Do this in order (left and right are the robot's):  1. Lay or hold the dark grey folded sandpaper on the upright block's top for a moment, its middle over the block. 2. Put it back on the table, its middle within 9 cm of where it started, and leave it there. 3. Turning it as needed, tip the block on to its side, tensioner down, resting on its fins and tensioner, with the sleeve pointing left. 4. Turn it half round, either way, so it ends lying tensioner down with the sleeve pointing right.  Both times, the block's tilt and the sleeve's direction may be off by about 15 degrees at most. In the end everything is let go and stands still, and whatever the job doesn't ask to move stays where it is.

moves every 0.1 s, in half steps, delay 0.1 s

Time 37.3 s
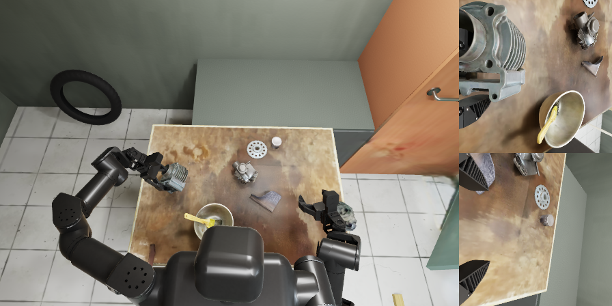C564 R586776338482559579597500522094e581764217 L437791350563573473479482404052e380713287

L536480500486486469490e506530496
L536480500486484469490e504532494
L536478498484484467490
L536478498484486469490
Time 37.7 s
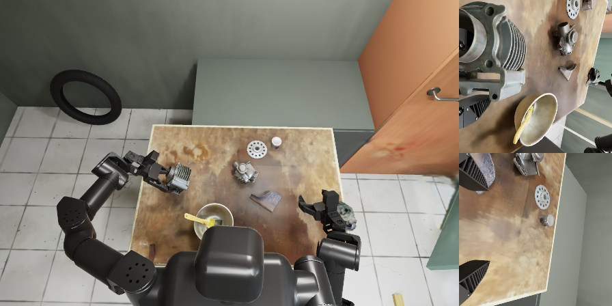C564 R586776338482559579597500522094e581764217 L443789348579555473486474405052e381719287

L534480500486486469490
L534480500486484467490
L534486498484484469490
L534488498484486469490
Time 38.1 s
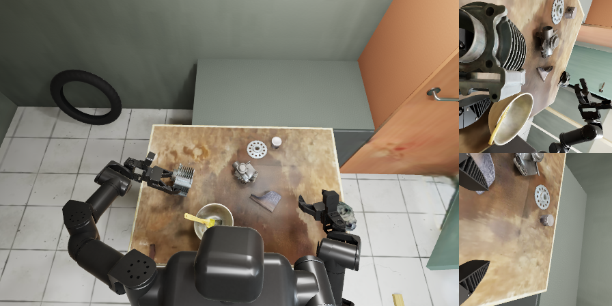C564 R586776338482559579597500522094e581764217 L449788347591534477490464407052e383724286

L522486503493492480490
L512494503499496488490
L510498507499496488490
L510500505499496488490
